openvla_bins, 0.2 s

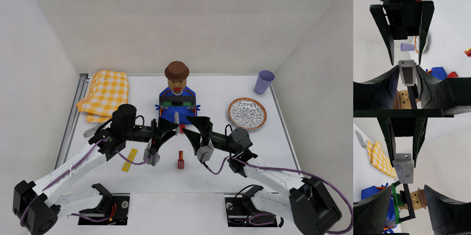R 38 30 768, -96 -28 2, 20 -75 -63, 61. L -7 47 741, 98 13 18, -21 74 64, 33. Camera 935, -2 -53 -85

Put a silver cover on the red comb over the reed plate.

122 126 129 128 128 129 166 128 128 128 128 128 128 0
